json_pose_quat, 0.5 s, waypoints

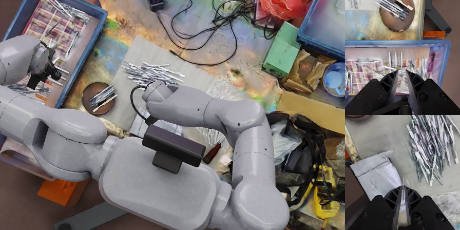R 220 100 65, 1 -2 -100, 93 -37 2, 3. L 184 512 127, 1 5 -100, -100 6 0, 16. Camera -4 -25 1641, 14 6 -99, 38 -92 0
{"right": {"position": [0.220, 0.100, 0.065], "rotation": [0.010, 0.827, 0.562, -0.001], "gripper": 0.003}, "left": {"position": [0.184, 0.512, 0.127], "rotation": [0.019, -0.685, 0.728, 0.016], "gripper": 0.016}}

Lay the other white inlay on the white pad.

{"right": {"position": [0.182, 0.150, 0.065], "rotation": [-0.002, 0.804, 0.595, 0.001], "gripper": 0.000}, "left": {"rotation": [0.015, -0.687, 0.727, 0.015], "gripper": 0.015}}
